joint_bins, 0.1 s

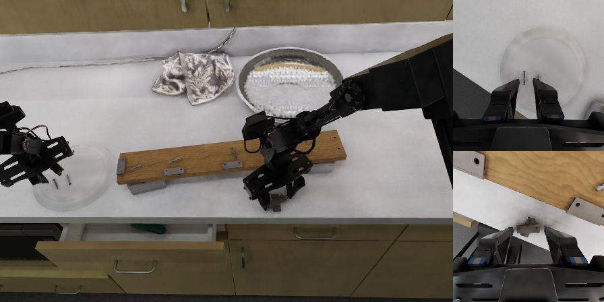R joints 22 46 13 1 32 -1, 378 -143 16, 0 0 -100, 36 -93 0, 62. L joints 8 45 5 20 20 -37, 508 382 50, 33 16 -93, 45 -89 1, 26. Camera -6 -18 715, 61 -3 -79, -13 -99 -6

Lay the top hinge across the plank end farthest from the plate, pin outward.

128 128 128 128 128 128 247 128 128 129 128 127 128 104
